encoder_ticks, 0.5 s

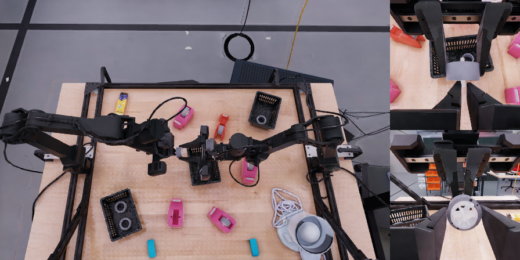R joints 0 115 53 61 0 0, 0 76 179, 0 100 0, 100 0 0, 34. L joints 0 75 57 -32 0 0, -1 107 182, 0 -64 -77, -100 0 0, 5. Camera -302 61 1060, 40 -3 -92, -1 -100 3
2050,3353,2656,2740,2046,2052,34,2052,2903,2699,1686,2049,2045,5

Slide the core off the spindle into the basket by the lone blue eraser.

2050,3353,2656,2740,2046,2052,0,2052,2881,2677,1686,2049,2045,0
